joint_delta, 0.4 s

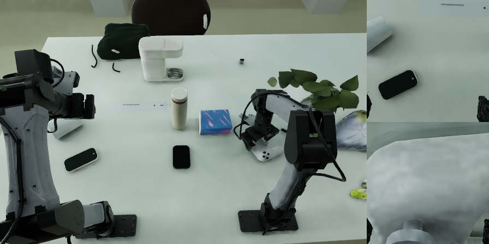R joints -1 107 72 -65 6 -27, 291 -301 34, -17 -10 -98, 44 -90 1, 94. L joints 12 76 99 -84 5 9, 273 327 307, 48 1 -88, 2 -100 0, 94. Camera -118 35 826, 55 -3 -83, -4 -100 2

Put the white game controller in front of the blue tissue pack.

R501517491514500500496 L500500500500500500501
